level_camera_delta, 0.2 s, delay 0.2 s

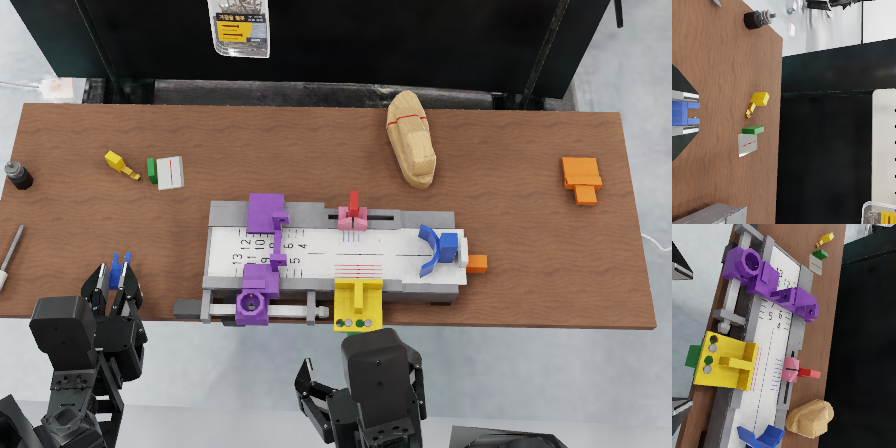R 17 749 197, -19 61 77, 97 1 24, 85. L -253 793 300, -5 35 94, 100 0 6, 19. Camera 936, 0 91 42, 100 0 0

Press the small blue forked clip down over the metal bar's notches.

R500500500500500500501 L523471500467507495481
